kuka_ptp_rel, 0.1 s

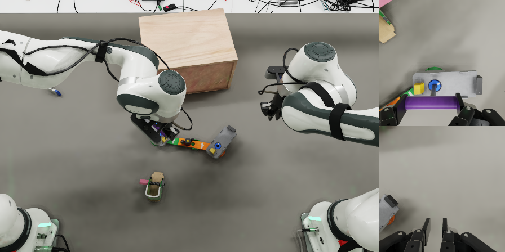R joints 26 -19 4 -153 2 135 30, 340 -325 175, 0 0 -100, -1 -100 0, 22. L joints 9 52 -75 -115 61 107 129, 327 78 104, 5 17 -98, 69 71 15, 72. Camera -60 -3 1028, 40 -3 -92, -3 -100 2

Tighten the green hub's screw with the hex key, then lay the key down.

L: PTP_REL {A1 -0.09, A2 -0.05, A3 0.13, A4 0.08, A5 -0.09, A6 0.07, A7 0.07}
L: GRIP(32.7)
